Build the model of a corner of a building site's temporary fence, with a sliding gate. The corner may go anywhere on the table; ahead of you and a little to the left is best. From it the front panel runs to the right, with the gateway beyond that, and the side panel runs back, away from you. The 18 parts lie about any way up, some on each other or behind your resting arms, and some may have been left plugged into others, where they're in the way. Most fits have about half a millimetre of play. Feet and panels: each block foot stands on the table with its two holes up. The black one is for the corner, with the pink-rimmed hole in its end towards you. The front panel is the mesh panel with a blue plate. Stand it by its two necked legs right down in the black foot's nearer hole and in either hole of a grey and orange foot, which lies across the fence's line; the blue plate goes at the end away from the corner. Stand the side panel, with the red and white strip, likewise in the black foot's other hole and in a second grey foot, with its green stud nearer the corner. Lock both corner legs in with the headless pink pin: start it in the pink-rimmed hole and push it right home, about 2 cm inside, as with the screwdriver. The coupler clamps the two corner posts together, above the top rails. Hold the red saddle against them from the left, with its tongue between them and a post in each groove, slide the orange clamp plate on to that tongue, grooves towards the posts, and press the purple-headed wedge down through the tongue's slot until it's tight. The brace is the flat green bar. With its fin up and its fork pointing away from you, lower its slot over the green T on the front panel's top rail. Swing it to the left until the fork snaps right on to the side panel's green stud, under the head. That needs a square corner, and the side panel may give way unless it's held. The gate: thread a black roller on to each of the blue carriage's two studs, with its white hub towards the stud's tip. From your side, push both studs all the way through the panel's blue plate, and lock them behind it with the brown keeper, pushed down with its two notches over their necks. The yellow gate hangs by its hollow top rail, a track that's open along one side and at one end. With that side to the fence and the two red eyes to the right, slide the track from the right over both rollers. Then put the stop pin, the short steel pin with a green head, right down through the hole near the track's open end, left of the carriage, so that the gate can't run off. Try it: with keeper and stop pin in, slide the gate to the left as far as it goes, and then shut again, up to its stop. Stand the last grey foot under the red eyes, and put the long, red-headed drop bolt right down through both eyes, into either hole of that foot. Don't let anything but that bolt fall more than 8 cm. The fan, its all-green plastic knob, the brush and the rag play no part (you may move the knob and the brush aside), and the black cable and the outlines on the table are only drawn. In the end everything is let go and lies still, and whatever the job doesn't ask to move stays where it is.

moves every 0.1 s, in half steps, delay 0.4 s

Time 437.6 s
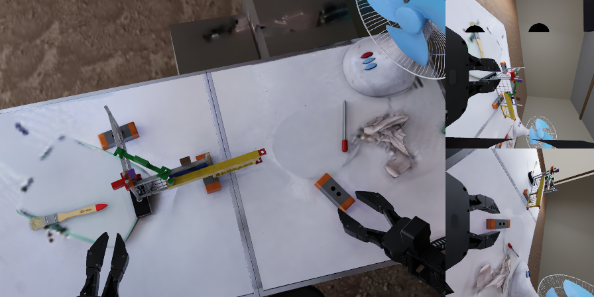C570 R569770316442550564574498568056e626685209 L440743292508524597600502492021e399683170

hold
hold
hold
hold
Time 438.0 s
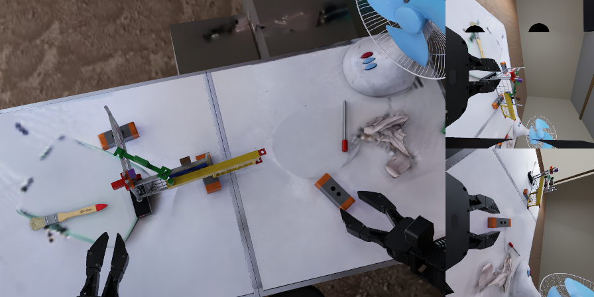C570 R570771317441550564574500568056e626685209 L440743292508524597600502492021e399683170

hold
R491506512
R485512519
R480514520
R487512511
R487510509
R490512508
R490510508
R493508504
